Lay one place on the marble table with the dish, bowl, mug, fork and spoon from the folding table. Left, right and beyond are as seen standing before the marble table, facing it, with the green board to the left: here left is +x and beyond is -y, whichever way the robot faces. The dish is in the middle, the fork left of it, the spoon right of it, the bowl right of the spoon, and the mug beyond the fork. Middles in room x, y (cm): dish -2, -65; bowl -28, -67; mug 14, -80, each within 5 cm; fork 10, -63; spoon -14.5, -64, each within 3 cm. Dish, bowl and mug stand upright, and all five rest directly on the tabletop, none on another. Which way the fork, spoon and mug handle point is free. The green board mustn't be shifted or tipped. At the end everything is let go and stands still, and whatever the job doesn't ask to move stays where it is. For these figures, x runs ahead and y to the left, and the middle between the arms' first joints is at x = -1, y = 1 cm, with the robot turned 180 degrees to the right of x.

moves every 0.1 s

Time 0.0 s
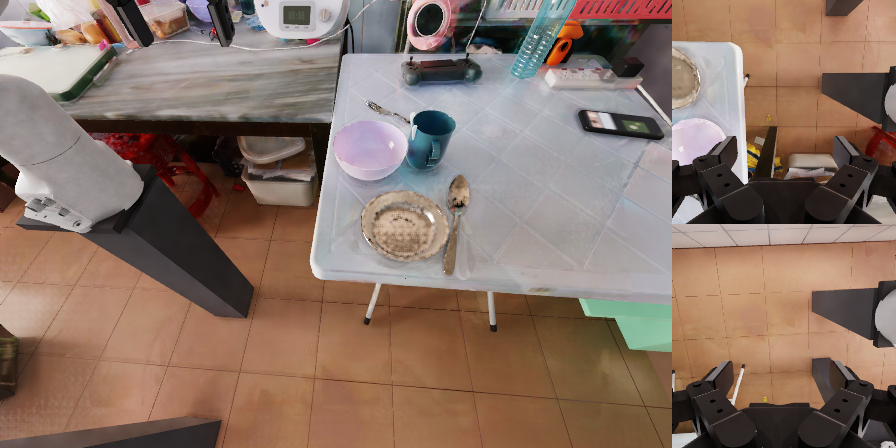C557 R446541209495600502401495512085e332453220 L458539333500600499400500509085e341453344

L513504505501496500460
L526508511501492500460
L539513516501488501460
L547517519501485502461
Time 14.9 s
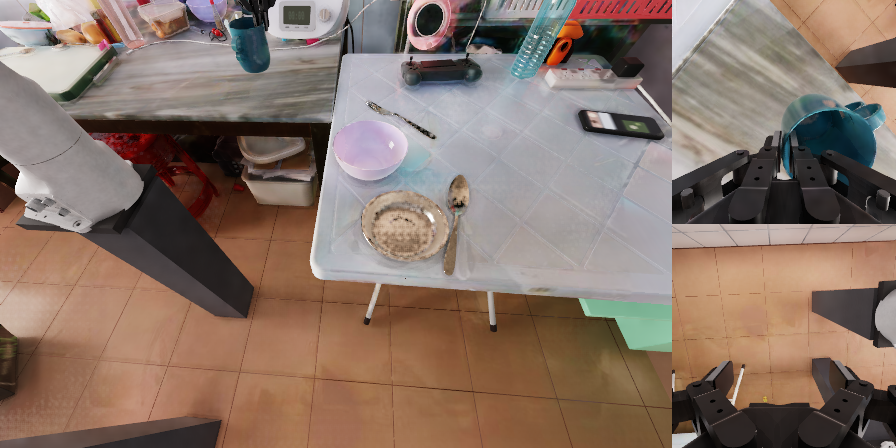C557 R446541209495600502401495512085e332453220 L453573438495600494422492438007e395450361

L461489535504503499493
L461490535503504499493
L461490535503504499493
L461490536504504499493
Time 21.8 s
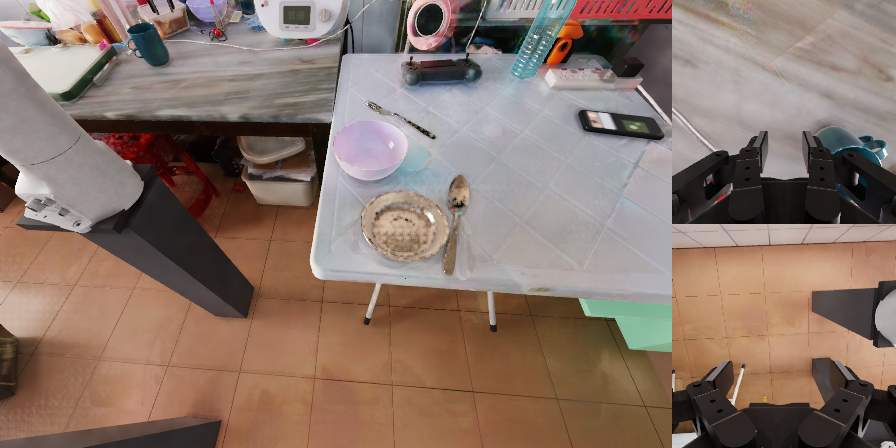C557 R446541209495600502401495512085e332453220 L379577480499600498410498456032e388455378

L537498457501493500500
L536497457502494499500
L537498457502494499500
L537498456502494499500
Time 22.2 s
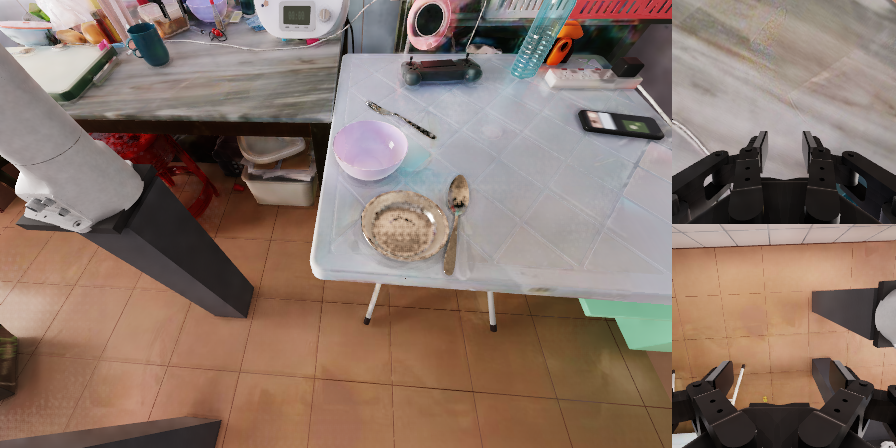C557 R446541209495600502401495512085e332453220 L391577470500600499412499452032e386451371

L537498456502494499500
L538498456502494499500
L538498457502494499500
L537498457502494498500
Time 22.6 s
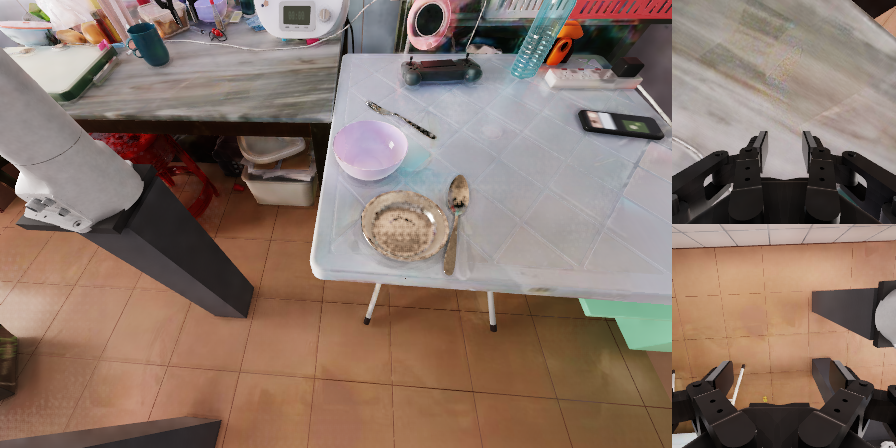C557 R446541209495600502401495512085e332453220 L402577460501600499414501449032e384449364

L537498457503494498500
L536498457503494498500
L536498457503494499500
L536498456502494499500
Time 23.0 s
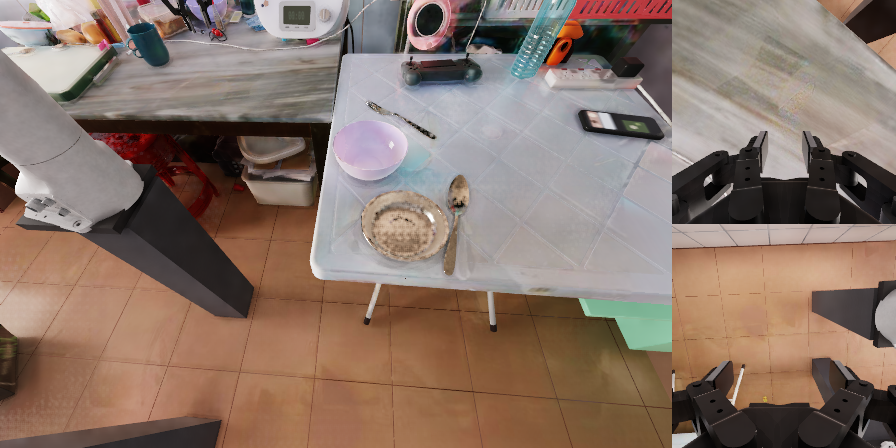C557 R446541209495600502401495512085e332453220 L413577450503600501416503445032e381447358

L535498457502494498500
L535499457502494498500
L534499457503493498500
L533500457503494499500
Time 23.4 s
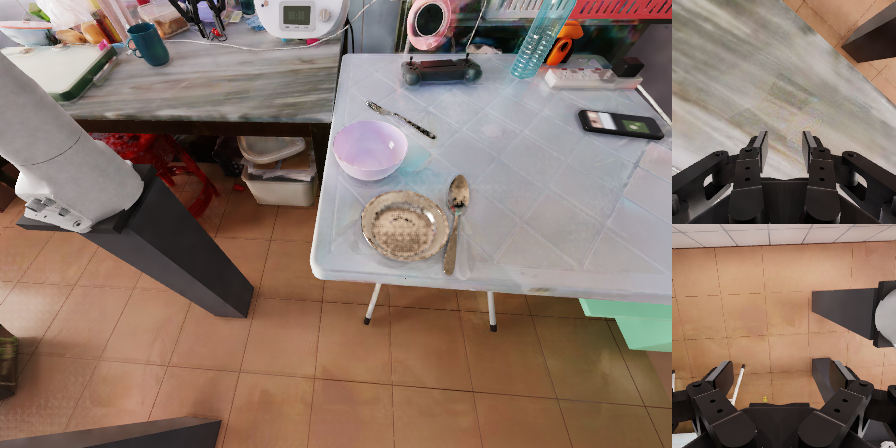C557 R446541209495600502401495512085e332453220 L424577439504600502419505442032e378446353

L533499456503494499500
L533499456502494499500
L533499457502494498500
L532499457503494498500
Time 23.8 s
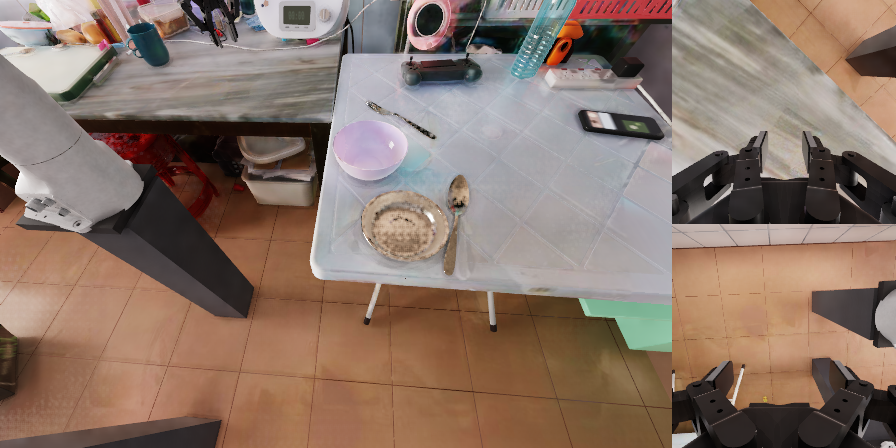C557 R446541209495600502401495512085e332453220 L435577429505600503421506439032e377446350

L531500457503494498500
L530500457503494498500
L530500456502494498500
L530500457502494499500
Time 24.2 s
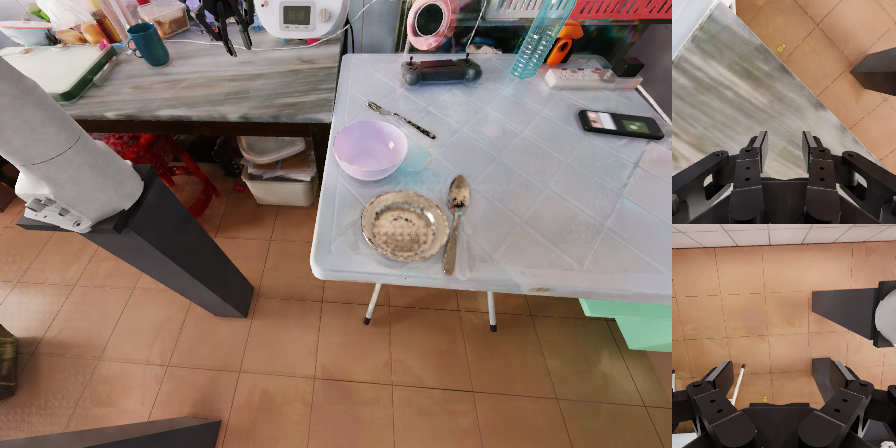C557 R446541209495600502401495512085e332453220 L445577417507600505424508436032e377445347

L529500457502494499500
L529500457503493498500
L529500457503493498500
L528500457503494498500
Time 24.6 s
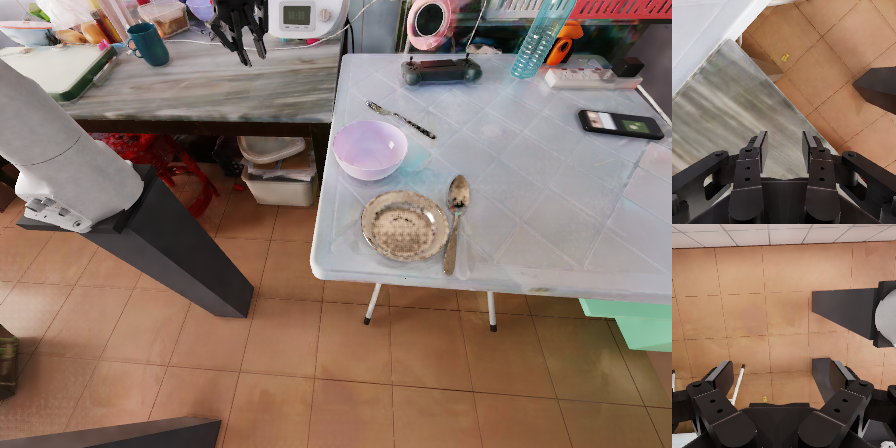C557 R446541209495600502401495512085e332453220 L455577406508599506427510433032e378445344

L527500456503494498500
L527500457503494498500
L527500457502494498500
L526500457502494499500
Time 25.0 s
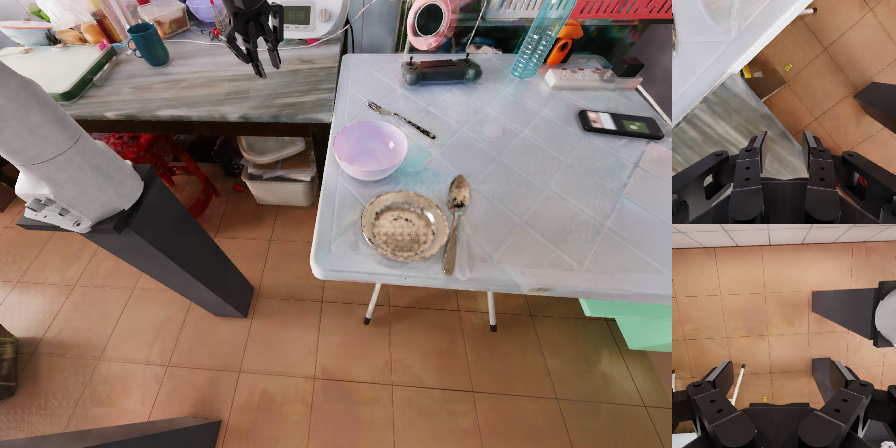C557 R446541209495600502401495512085e332453220 L464577394509599508430512430032e379445342

L526501458502494499500
L527501459503494499500
L528502460503494499500
L530502460503494499500
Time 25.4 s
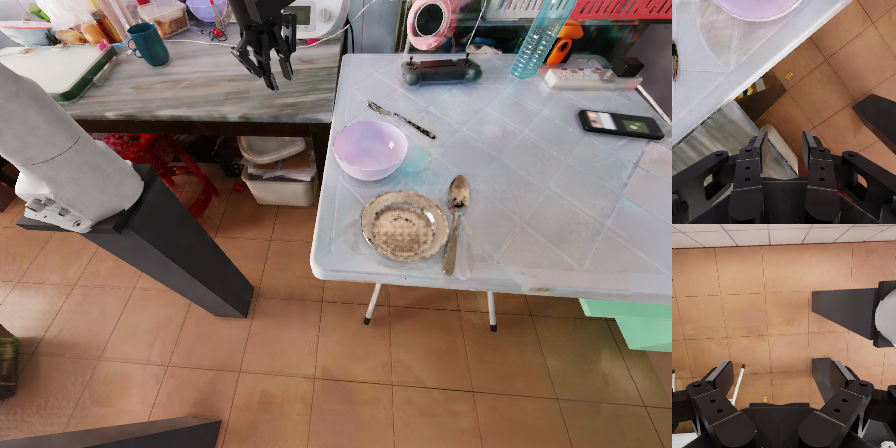C557 R446541209495600502401495512085e332453220 L472577382510599510433514428032e381445340

L531503460502494499500
L532504460502494499500
L532504460502494499500
L532504460502493499500
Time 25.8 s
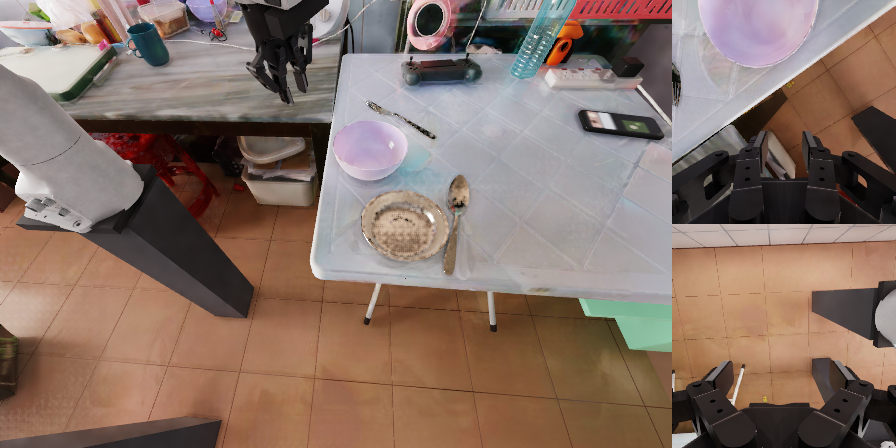C557 R446541209495600502401495512085e332453220 L480576370511599512436516425032e384445339

L532505460502493499500
L531505459502494499500
L530505459502494499500
L530505459502494500500
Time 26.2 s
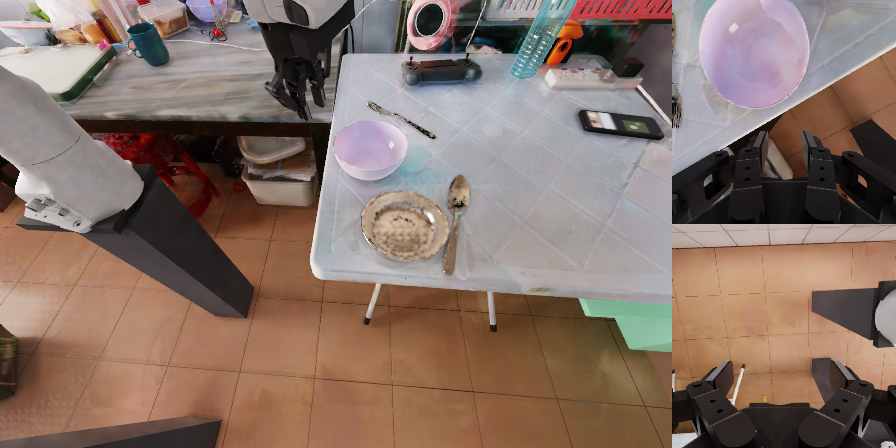C557 R446541209495600502401495512085e332453220 L489577357513598514439519423032e389446339

L529504459502493500500
L528504459502493501500
L526509463502493501500
L523513469502494501500
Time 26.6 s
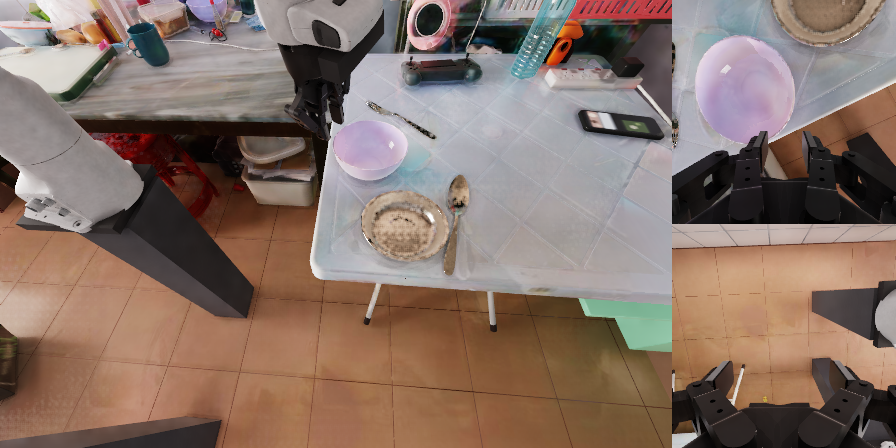C557 R446541209495600502401495512085e332453220 L496577346514598515442520421032e394447340

L520516476502494501500
L516516482502495502500
L513514486502495502500
L510510490502496502500
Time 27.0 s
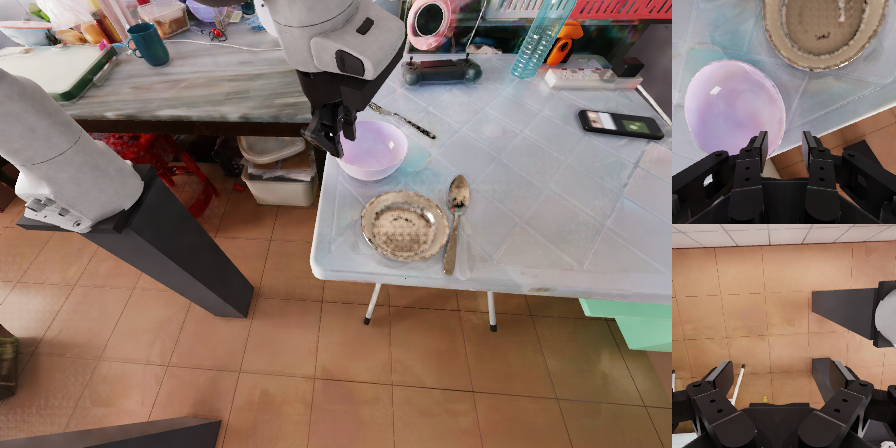C557 R446541209495600502401495512085e332453220 L502581339514598516445521419032e402449342

L507510495502497502500
L504510498503497502500
L502511500503497501500
L501512501503497501500
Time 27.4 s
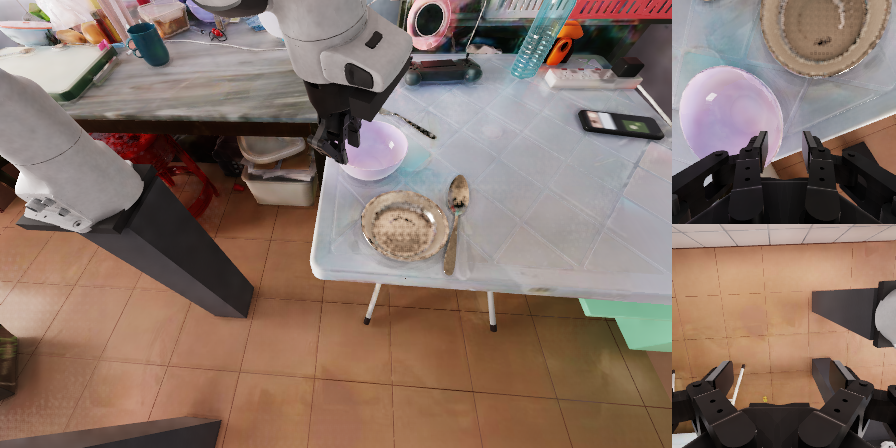C557 R446541209495600502401495512085e332453220 L503583338513598516445520419032e405450343

L502513501502497501500
L503512501502498501500
L503509501
L503506501
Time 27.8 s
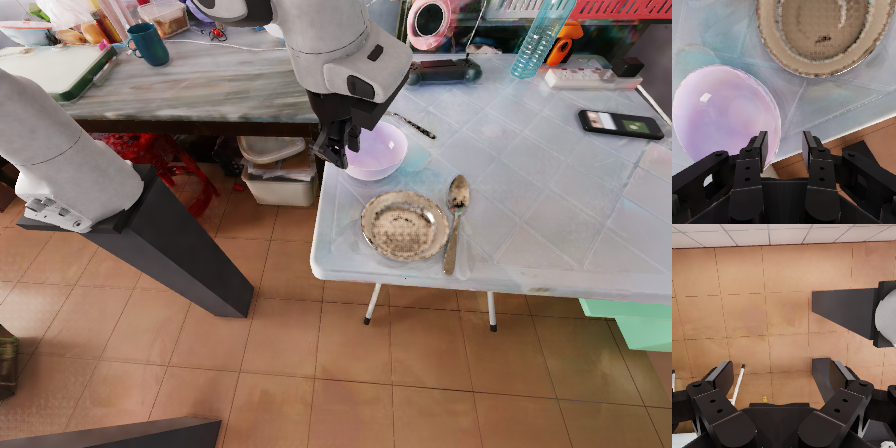C557 R446541209495600502401495512085e332453220 L503585338512598516445520419032e407451344

L502504501502498500500
L502503501502498500500
L501502502502498499500
L501502501
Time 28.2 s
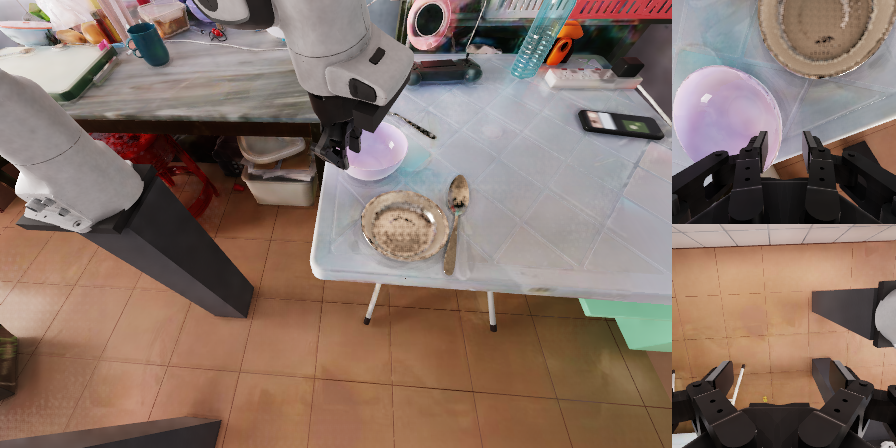C557 R446541209495600502401495512085e332453220 L504586338512598517446521419032e408451344

hold
hold
hold
hold
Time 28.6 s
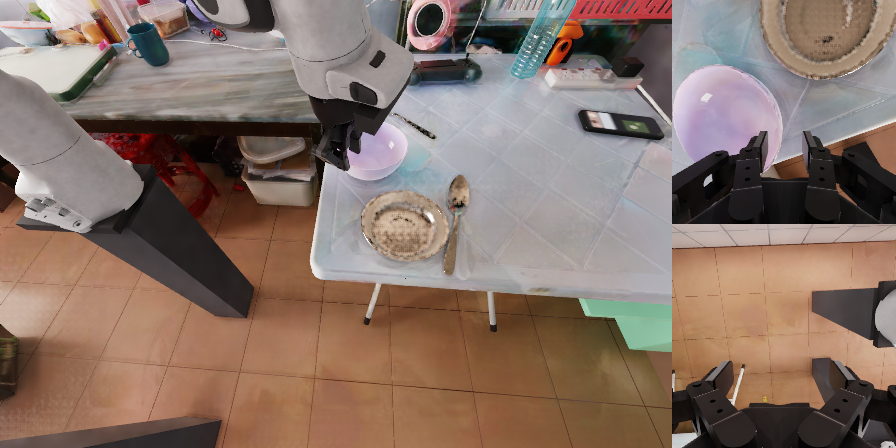C557 R446541209495600502401495512085e332453220 L504586338512598518446522418032e409452344

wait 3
L500507503
L501514506
L502520507
L503522505
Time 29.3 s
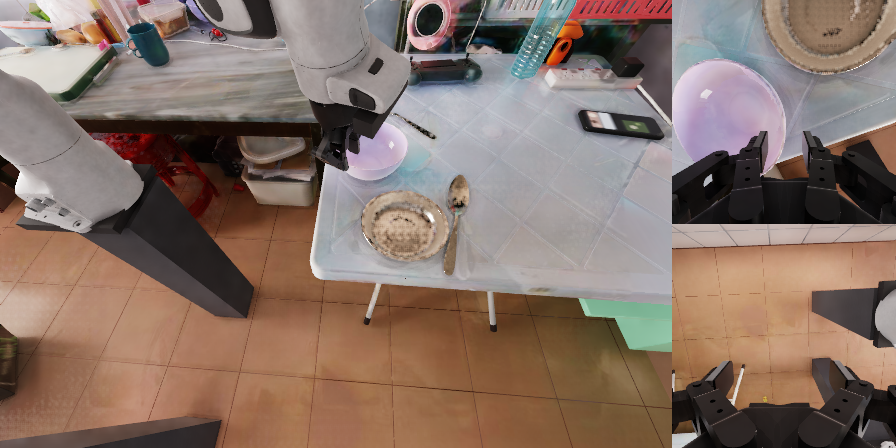C557 R446541209495600502401495512085e332453220 L503589340512597519446523419032e411453345

L504519502
L505516499
L505512498
L505511498
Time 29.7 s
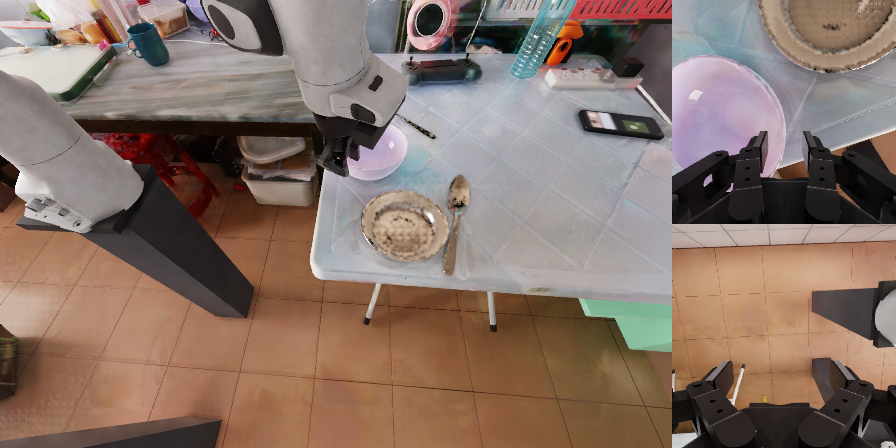C557 R446541209495600502401495512085e332453220 L504594341511598519446522419032e415455346

L505510499
L504508499
L504506499
L504505499
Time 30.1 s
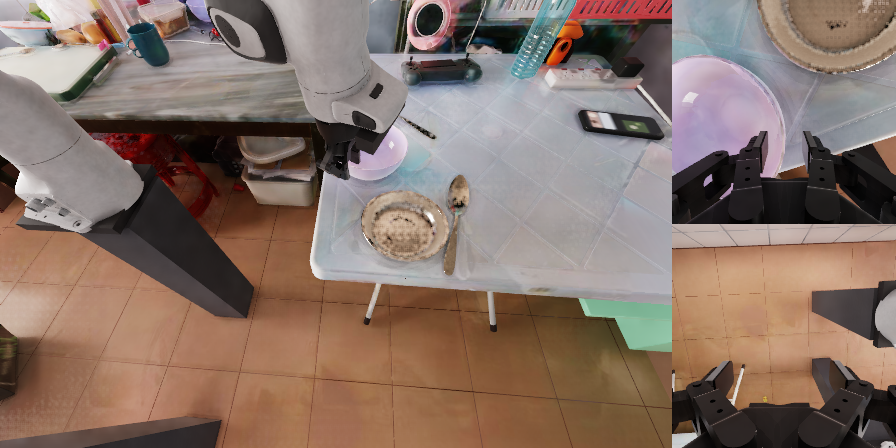C557 R446541209495600502401495512085e332453220 L504597342511598519446522419032e417456347

L504503498
L503502498
L503502498
L502502498
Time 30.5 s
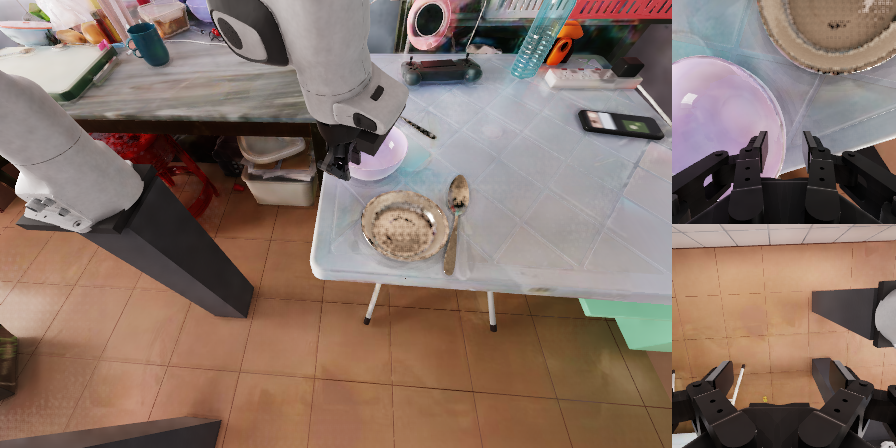C557 R446541209495600502401495512085e332453220 L504597342511598519446522419032e417456347

L502502498499500499468
L502502498499500499468
L503502498499500499472
L503501498499500499482
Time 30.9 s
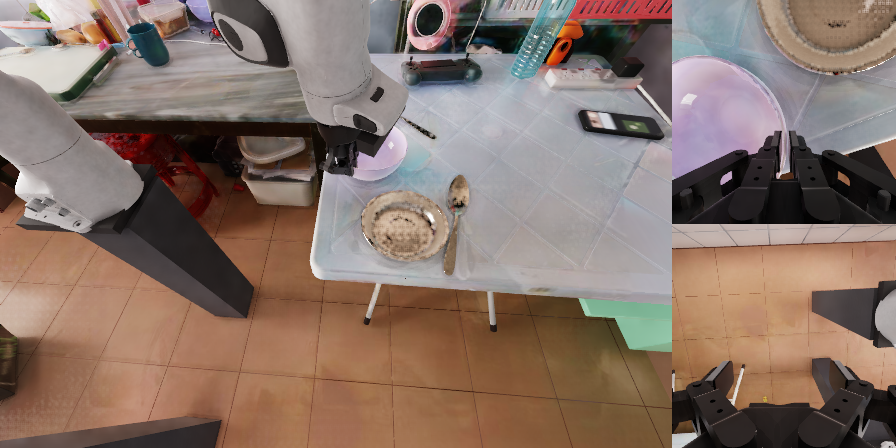C557 R446541209495600502401495512085e332453220 L504598342511598519446522419006e418456347

L503501498499500499492
L502500498499500499495
L501500498499500499495
L501501499499500500495
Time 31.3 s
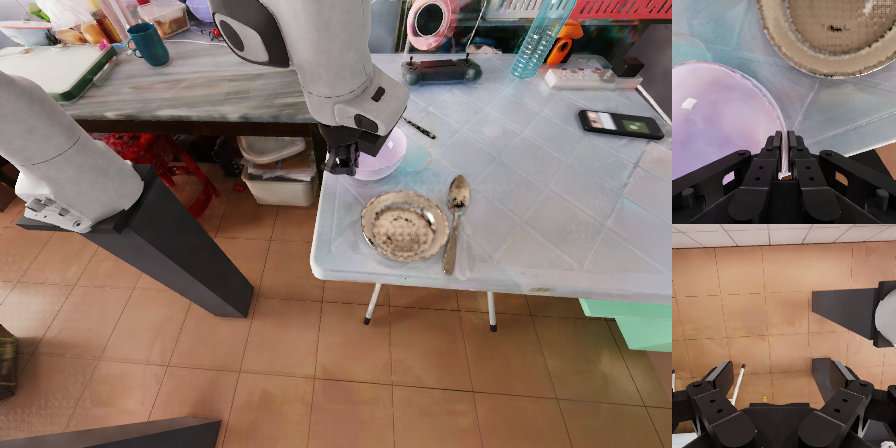C557 R446541209495600502401495512085e332453220 L505598341512598518446522418005e418456347

hold
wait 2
L499486500
L499471500
L497461509500495500495
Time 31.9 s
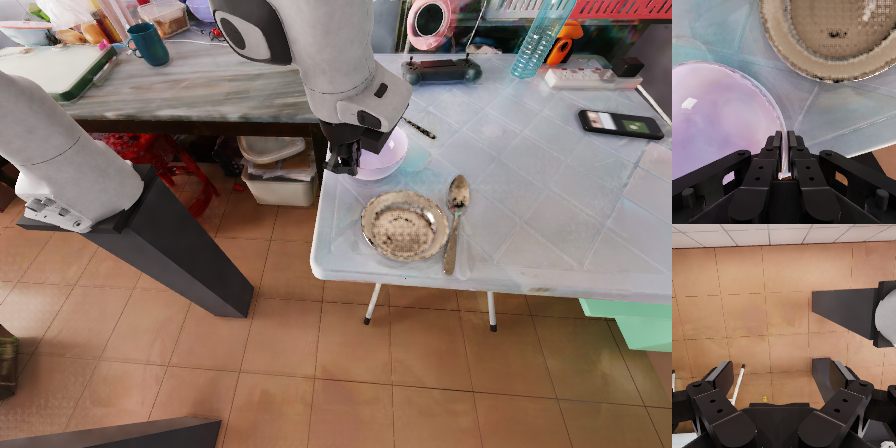C557 R446541209495600502401495512085e332453220 L506596341512598517448521417005e417456347

L493453519501491500495
L487461535502486501495
L481472545502484502495
L476484550502482503495
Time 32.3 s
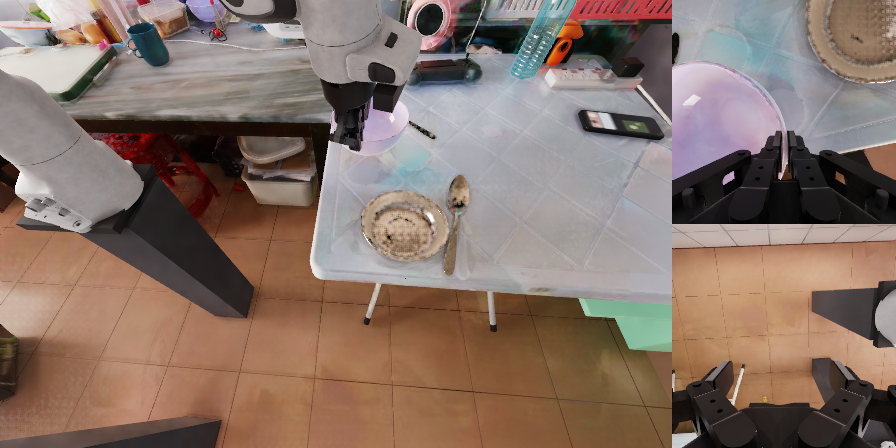C557 R446541209495600502401495512085e332453220 L507587349511598519460522411005e411453346

L473491552501480503495
L472494551501479503495
L472494549501478502495
L471493547501478502495
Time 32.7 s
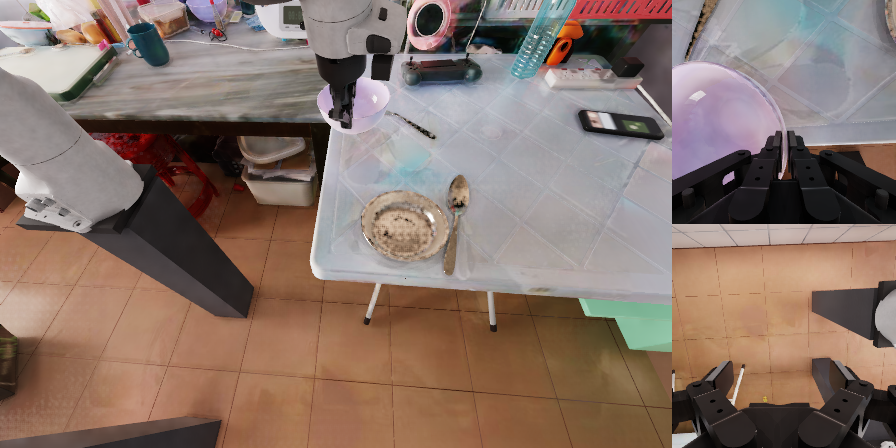C557 R446541209495600502401495512085e332453220 L503587365506598521478521405005e410452349

L471492546501478502495
L470491545500478502495
L470491544500478502495
L469491544500478502495
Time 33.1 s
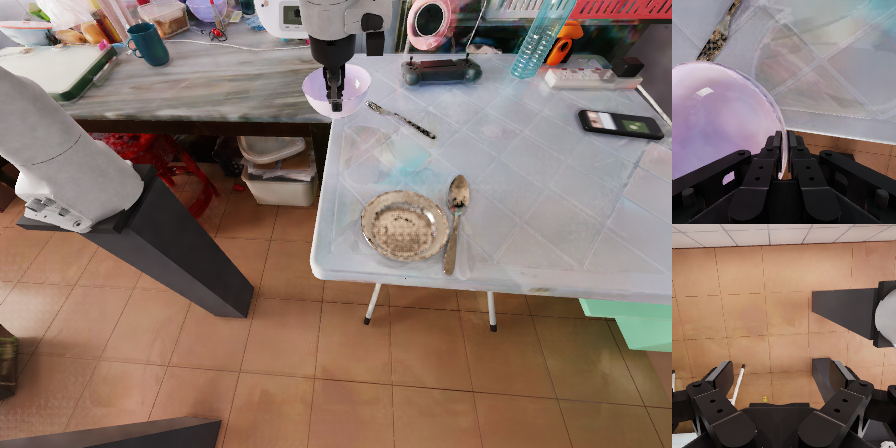C557 R446541209495600502401495512085e332453220 L498587379502598521499521402005e409452352

L469492543500478502495
L469492543500478502495
L469493542500478502495
L470493541500478502495
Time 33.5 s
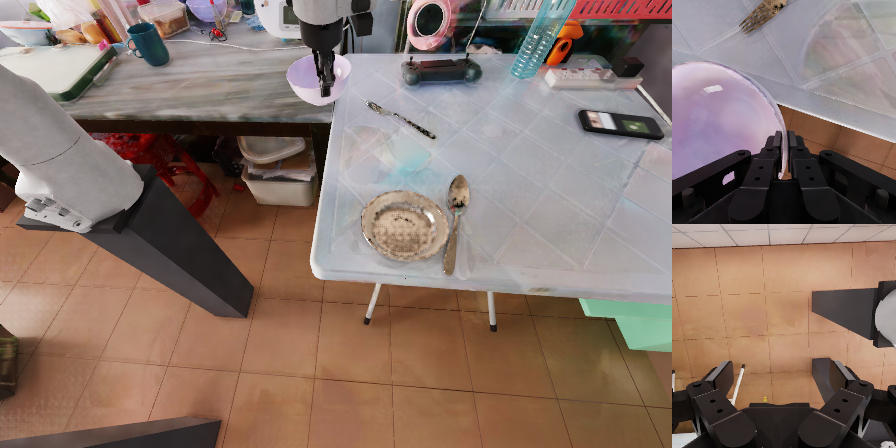C557 R446541209495600502401495512085e332453220 L492588393497598521520521404005e407452354

L471493541500478502495
L471493541500478502495
L472494541499478502495
L472495540499478502495
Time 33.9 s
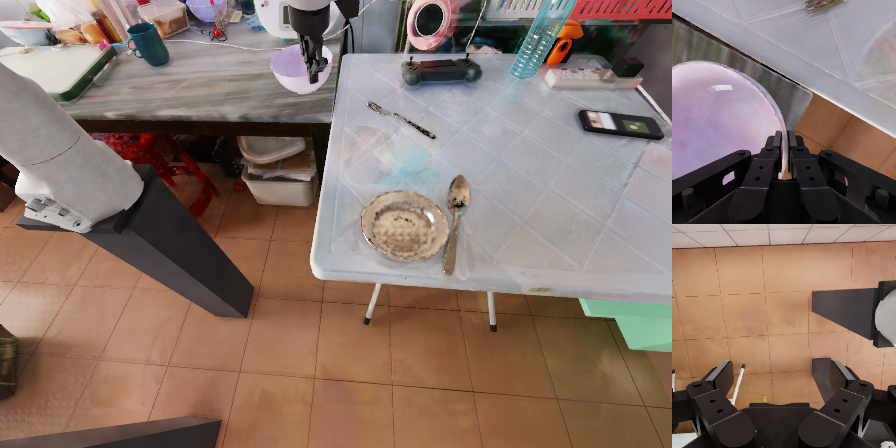C557 R446541209495600502401495512085e332453220 L484587407493598521539522411005e406452357

L473497540499478502495
L473499539499477502495
L473500539498477502495
L473501538498478502495
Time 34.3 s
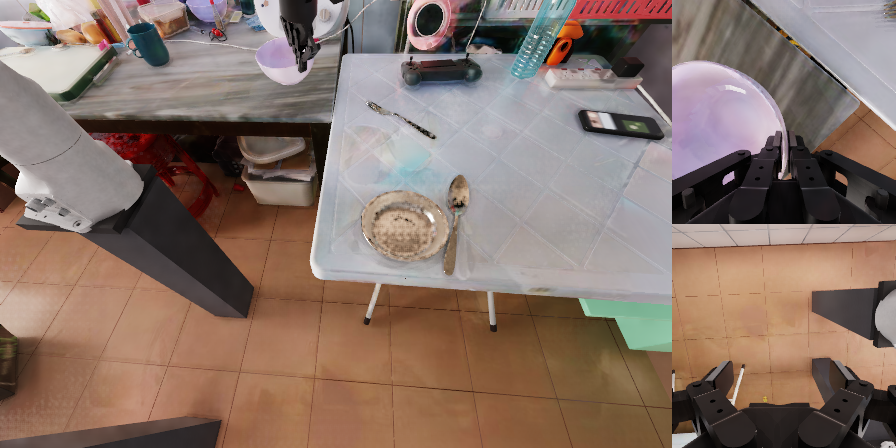C557 R446541209495600502401495512085e332453220 L477588420489598519558522421005e406453360

L474501536498479502495
L480501526498484502495
L486507516498487502495
L491512508498489502495
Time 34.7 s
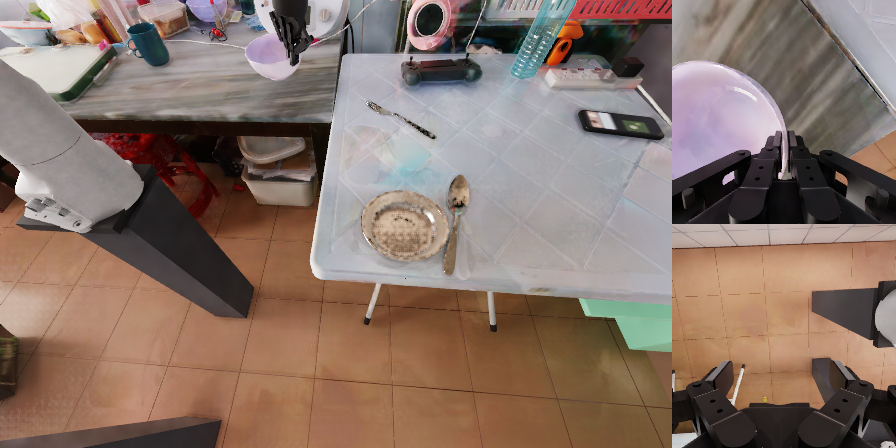C557 R446541209495600502401495512085e332453220 L471589429486598517569522431005e407454364

L493516504498491502495
L494516503498492501495
L496512503498494501495
L498509502499495500495
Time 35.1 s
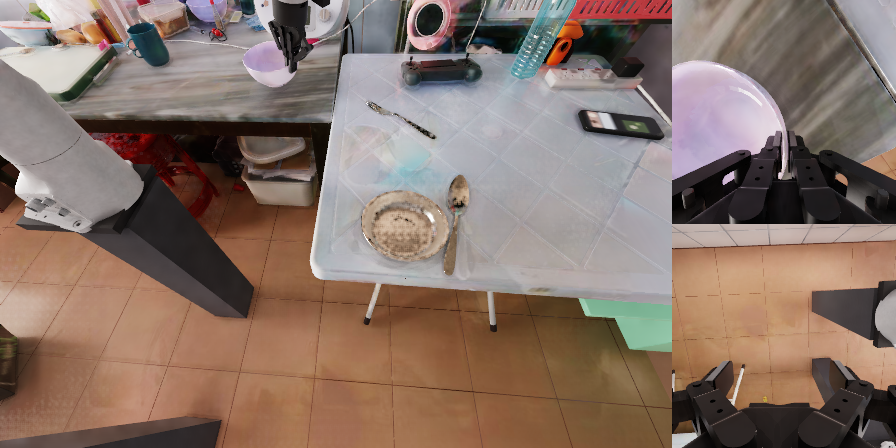C557 R446541209495600502401495512085e332453220 L469594430483597515573523436005e410457366

L500508501499497499495
L501507500
L500508500
L500508500
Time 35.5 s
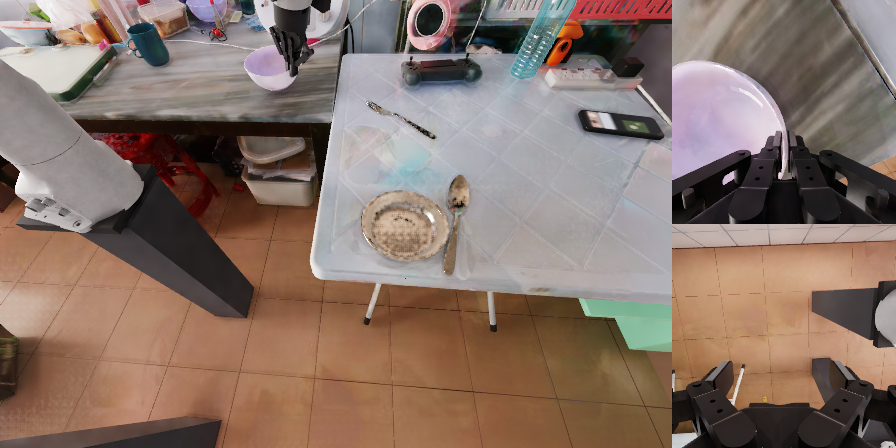C557 R446541209495600502401495512085e332453220 L470597430483597515574523436005e412458367

L500505500
L500503500
hold
hold
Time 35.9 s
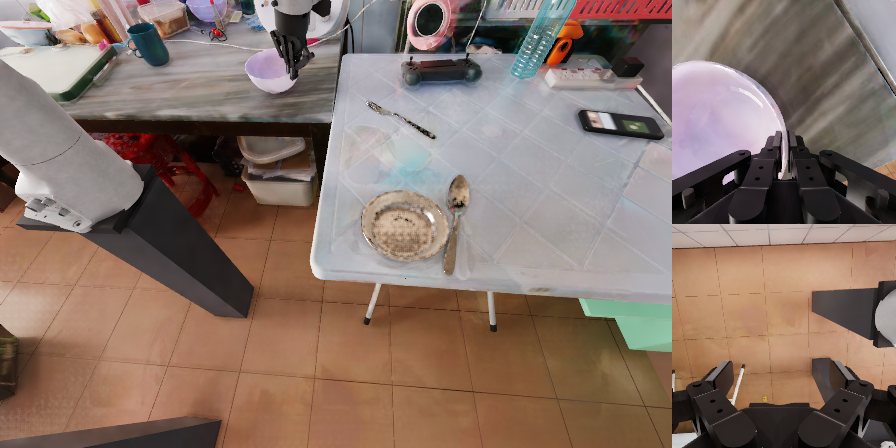C557 R446541209495600502401495512085e332453220 L470599430483597515574523436005e413459368

L500497500
L500497500
L499497499
L499498499
L499498499
L499498498
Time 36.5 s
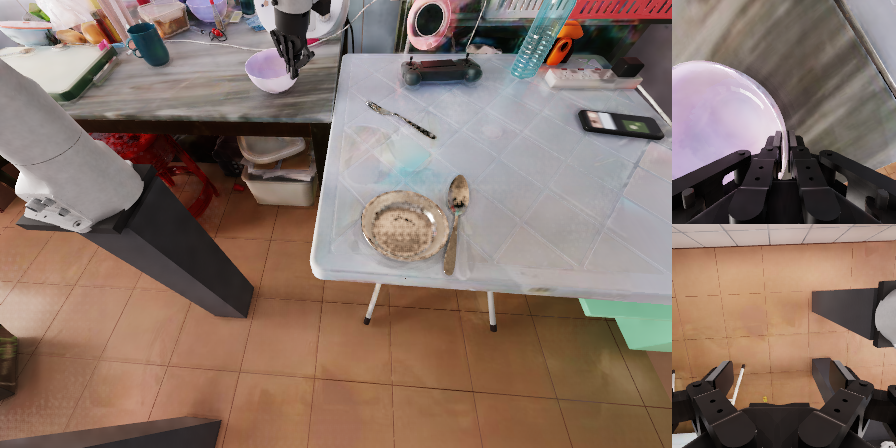C557 R446541209495600502401495512085e332453220 L469599431483598514575522437005e413459368

L500498498
L500498498
L500498498
L499498498
L499498499
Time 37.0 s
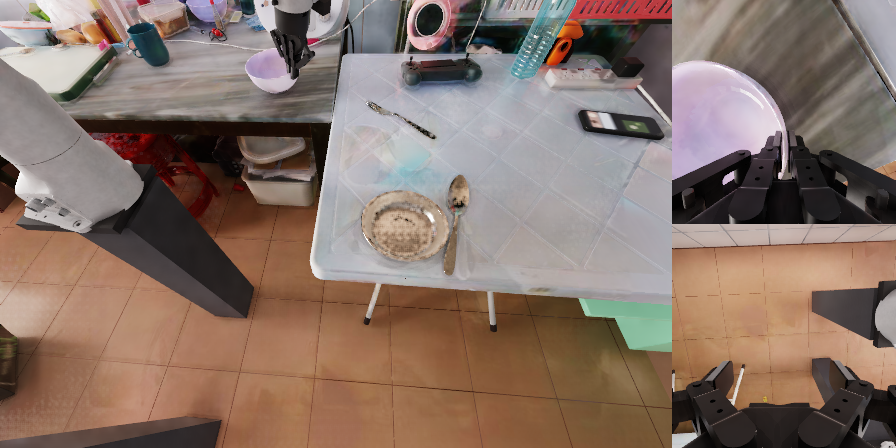C557 R446541209495600502401495512085e332453220 L470598431484598514575522437005e412458368

L498499499
L498499499
L498500498
L498500498
L498499498499500501523
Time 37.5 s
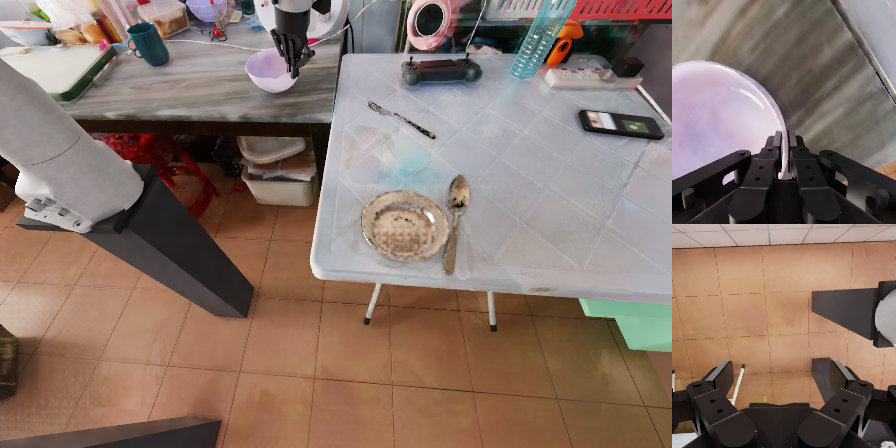C557 R446541209495600502401495512085e332453220 L470598431484598514575522437005e412458368

L498497498499500501523
L501483496500500501521
L504469495500501500511
L509459489499502499500
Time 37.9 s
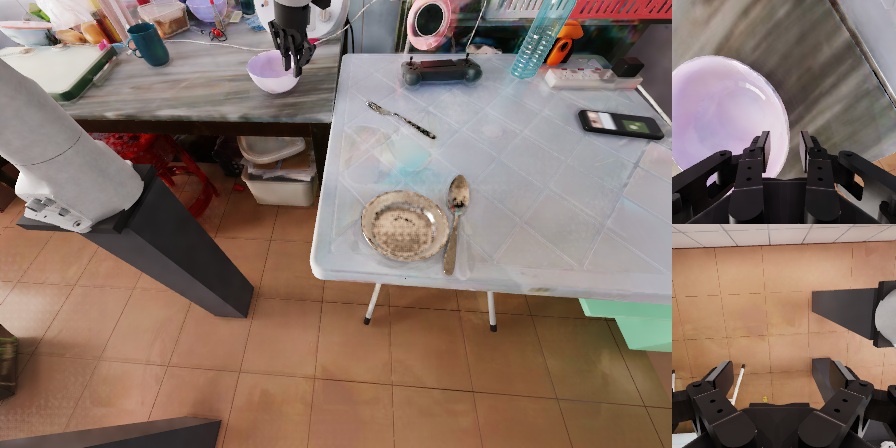C557 R446541209495600502401495512085e332453220 L470594430483598514575522437028e410457366

L513454485498504498500
L518466474496507496500
L522480465494509494500
L524495458493511493500
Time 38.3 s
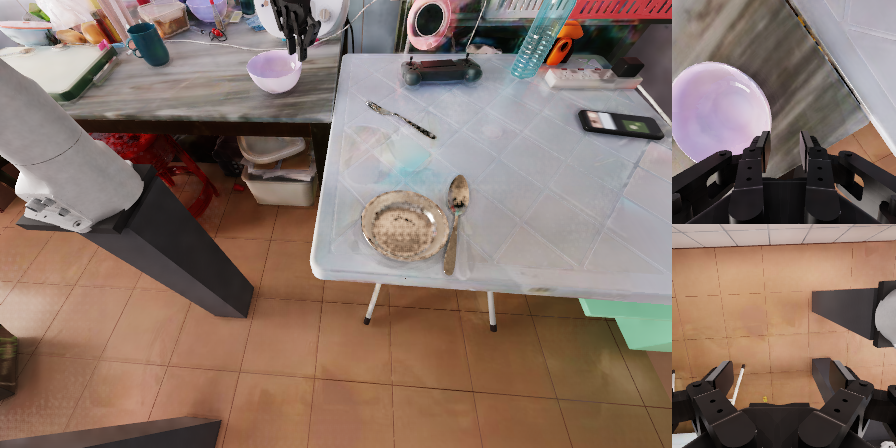C557 R446541209495600502401495512085e332453220 L476583423489599511572515432028e405453361

L524504455492511493500
L526506456492511493500
L528506458493512492500
L528505459493512491500
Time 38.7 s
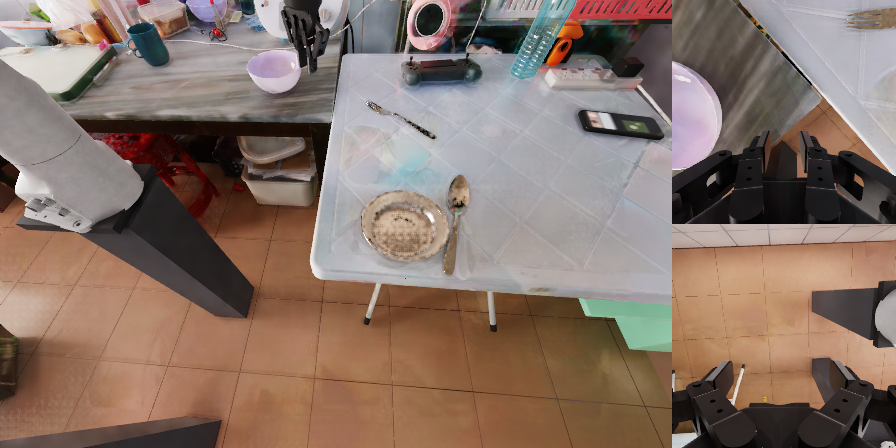C557 R446541209495600502401495512085e332453220 L483584409496600501565504424028e405452359

L529505460493512491500
L528504460493511491500
L528504460493511492500
L529505460492511492500
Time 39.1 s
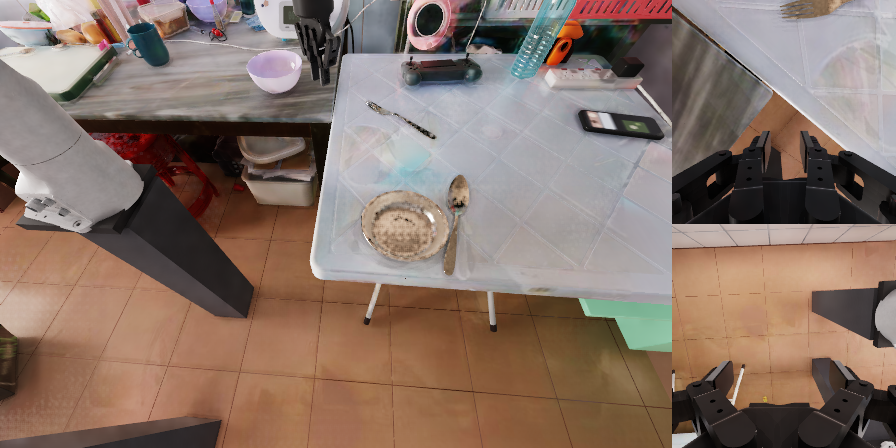C557 R446541209495600502401495512085e332453220 L491584396503600492555492417028e405452357

L529505460492511492500
L530507461492511492500
L531508462492511493500
L532509463492511494500
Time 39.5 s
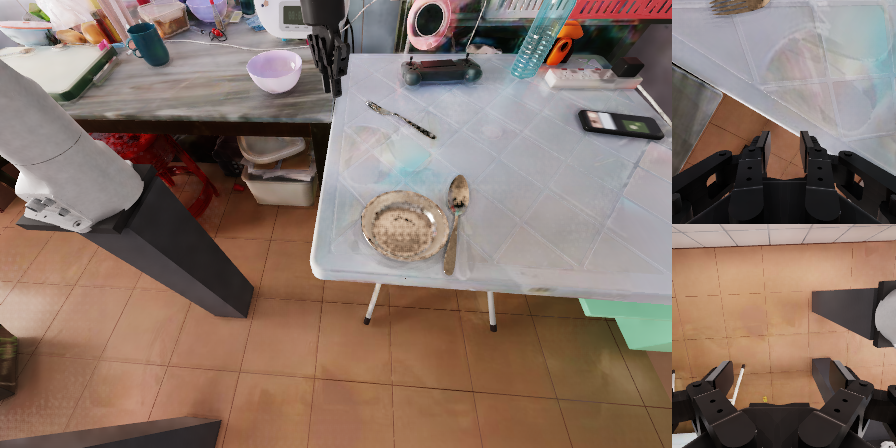C557 R446541209495600502401495512085e332453220 L498584383508598482545480413028e407452356

L535510463491511494500
L537510462490511494500
L537511462490512495500
L536511461489512496500
